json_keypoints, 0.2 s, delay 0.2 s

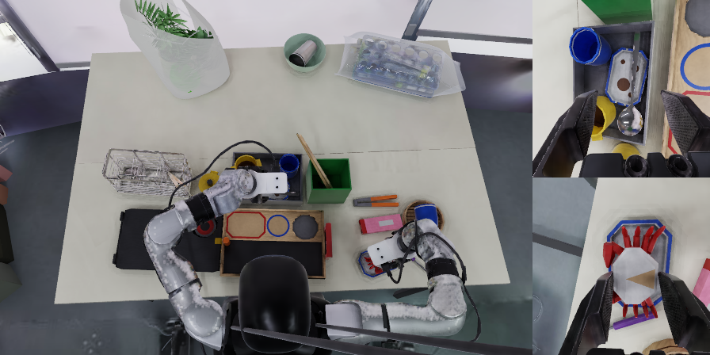R 159 -294 55, -11 24 -97, 95 31 -3, 37. L 338 6 132, 29 -39 -87, -95 1 -32, 57. Camera -26 20 1103, 37 -1 -93, -3 -100 0
{"right": {"points": [172.5, -321.9, 170.5, 131.8, -302.5, 55.7, 186.5, -284.8, 53.7]}, "left": {"points": [303.4, 52.9, 236.5, 301.8, 6.3, 119.5, 374.6, 5.9, 143.9]}}

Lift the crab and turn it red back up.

{"right": {"points": [183.6, -310.5, 193.7, 160.3, -261.1, 86.4, 179.4, -255.4, 86.7]}, "left": {"points": [292.4, 73.0, 278.4, 282.6, 5.2, 172.6, 356.5, 4.3, 194.4]}}
